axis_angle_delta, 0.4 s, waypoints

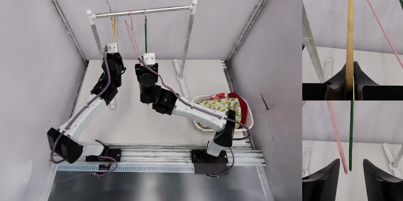R 316 47 416, 100 6 0, 6 -100 0, 34. L 411 202 383, 99 11 -1, 11 -99 1, 5. Camera -166 12 960, 49 2 -87, 1 -100 -2

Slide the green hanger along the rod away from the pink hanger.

right position: 6.6 0.7 -0.8; rotation: 0.84 -0.03 -0.54 0.7; gripper: 3.3
left position: -3.3 0.1 -0.7; rotation: 0.14 0.12 0.98 1.4; gripper: 0.0
